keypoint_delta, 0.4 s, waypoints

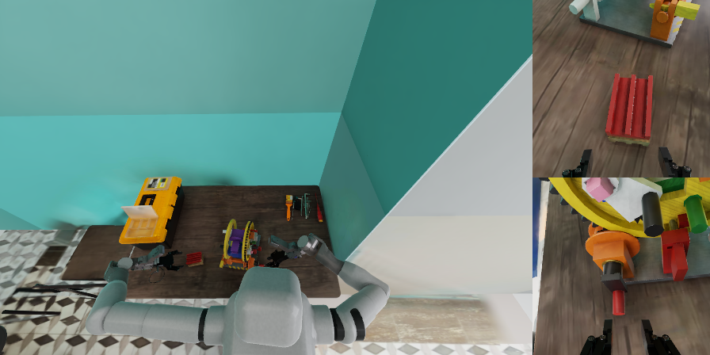R 1 1128 344, -73 68 -9, 13 27 95, 30. L -486 1132 356, 74 61 28, 33 2 -94, 69. Camera 1192, -1 77 64, 100 1 0

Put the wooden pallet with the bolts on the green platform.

R500500500500500500500500500 L515532510502496478511499491
